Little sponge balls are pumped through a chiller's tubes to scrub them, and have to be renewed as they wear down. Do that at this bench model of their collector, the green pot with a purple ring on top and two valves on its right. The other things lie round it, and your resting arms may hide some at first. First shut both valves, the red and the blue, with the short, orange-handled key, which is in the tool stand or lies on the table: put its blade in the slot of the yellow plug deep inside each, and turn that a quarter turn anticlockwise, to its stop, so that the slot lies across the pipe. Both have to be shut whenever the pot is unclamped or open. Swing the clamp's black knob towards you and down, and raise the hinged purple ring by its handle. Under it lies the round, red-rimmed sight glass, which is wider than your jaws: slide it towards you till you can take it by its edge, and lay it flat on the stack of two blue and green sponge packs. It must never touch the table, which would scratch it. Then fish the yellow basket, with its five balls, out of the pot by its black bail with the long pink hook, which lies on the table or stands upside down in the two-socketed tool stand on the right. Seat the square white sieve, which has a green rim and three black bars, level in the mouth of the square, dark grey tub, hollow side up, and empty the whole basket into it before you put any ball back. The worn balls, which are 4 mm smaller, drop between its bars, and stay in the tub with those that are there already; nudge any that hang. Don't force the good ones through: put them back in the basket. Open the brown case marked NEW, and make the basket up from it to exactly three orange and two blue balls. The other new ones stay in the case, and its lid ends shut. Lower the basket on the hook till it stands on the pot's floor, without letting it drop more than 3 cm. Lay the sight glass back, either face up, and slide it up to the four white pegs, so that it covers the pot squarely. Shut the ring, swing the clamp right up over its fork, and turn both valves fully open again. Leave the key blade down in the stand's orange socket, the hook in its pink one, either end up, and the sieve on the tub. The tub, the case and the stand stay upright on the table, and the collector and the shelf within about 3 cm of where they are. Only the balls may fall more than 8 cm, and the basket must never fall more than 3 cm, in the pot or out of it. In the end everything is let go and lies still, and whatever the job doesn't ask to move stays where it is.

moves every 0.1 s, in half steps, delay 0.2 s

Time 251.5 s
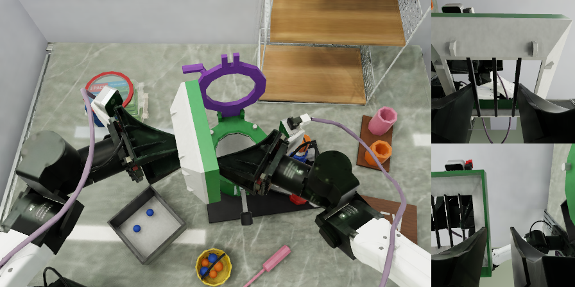C565 R493650312413506550504600494030 L481626308591500541500400501050

R480466501512500505500
R476464498512496505500
R474464494512496505500 L500498496
R476462494512494505500 L502498494
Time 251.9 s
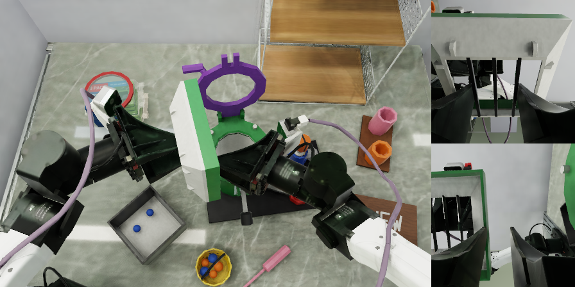C565 R493651313415506552504600494030 L481627309590501543500400501050

R477460491512494505500 L501496492
R479460491512492505500 L503496492
R479460489512492505500 L503496492
R479460489512492505500 L503496492
